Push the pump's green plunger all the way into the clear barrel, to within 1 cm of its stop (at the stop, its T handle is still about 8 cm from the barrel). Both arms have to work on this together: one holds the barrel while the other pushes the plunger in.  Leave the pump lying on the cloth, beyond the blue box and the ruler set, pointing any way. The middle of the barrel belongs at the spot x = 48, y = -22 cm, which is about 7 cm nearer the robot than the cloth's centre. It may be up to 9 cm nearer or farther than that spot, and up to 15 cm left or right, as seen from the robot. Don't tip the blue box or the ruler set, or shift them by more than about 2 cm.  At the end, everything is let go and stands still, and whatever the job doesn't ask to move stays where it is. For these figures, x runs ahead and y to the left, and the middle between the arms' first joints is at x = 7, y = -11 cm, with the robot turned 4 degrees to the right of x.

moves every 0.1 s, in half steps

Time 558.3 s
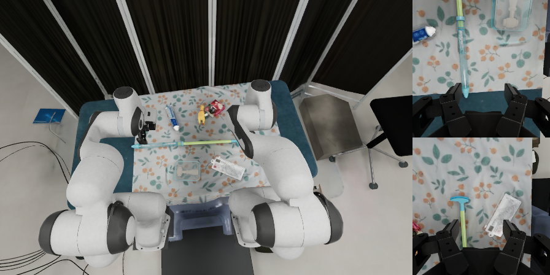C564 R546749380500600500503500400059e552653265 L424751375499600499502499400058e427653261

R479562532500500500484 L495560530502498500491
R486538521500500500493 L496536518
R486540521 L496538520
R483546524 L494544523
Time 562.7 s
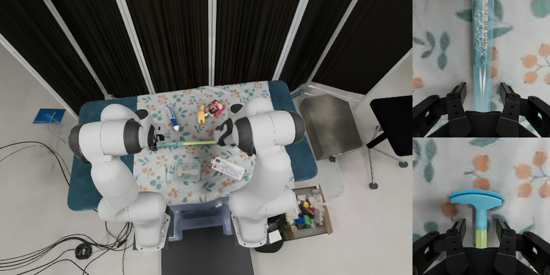C564 R534811399500600500505500400040e546658331 L421811392500600500506500400045e424657325

R502498500500500500460 L500498502500500500460
R502500498500500500464 L500500500500500500460
R502500500500500500473 L500500500500500500469
R500498500500500500482 L500500500500500500475
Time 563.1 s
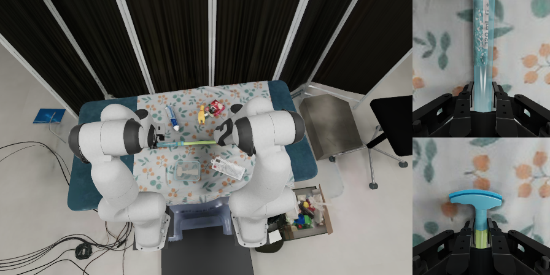C564 R534811398500600500505500400016e546658331 L421811392500600500506500400025e424657325

R500500500500500500484 L500500500500500500475
R502500500500500500484 L500500500500500500475
R502500500500500500484
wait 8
R500478500 L500480500
R500458500 L500458500
R492424499 L498424500
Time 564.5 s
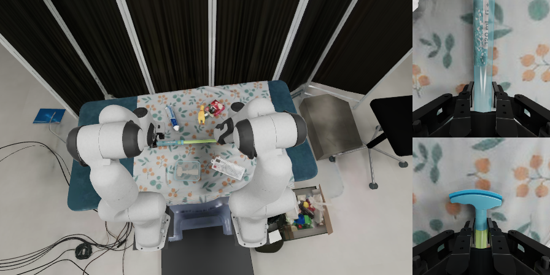C564 R534806399500600500505500400016e546656327 L421805393500600500506500400025e424655320

R484408496 L498408496
R454436493 L500438496
R431472491 L504474496
R426502493 L504504498
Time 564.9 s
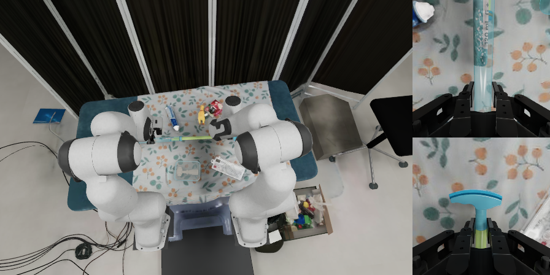C564 R525795398500600500505500400016e545652317 L421795392500600500506500400025e425651309

R432500497 L504502500
R436494500 L504496502
R432496497 L504498500
R428500497 L504500500
